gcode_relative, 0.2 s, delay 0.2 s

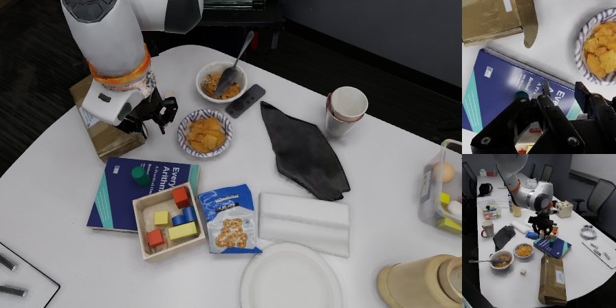R 576 -20 159, -5 -3 -100, -32 95 -1, 36. Camera 922 167 732, -45 -2 -89, -2 100 -1

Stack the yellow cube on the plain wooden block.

G91 G1 X28.5 Y2.3 Z3.6 A0.1 B-0.7 C0.5 S37.2
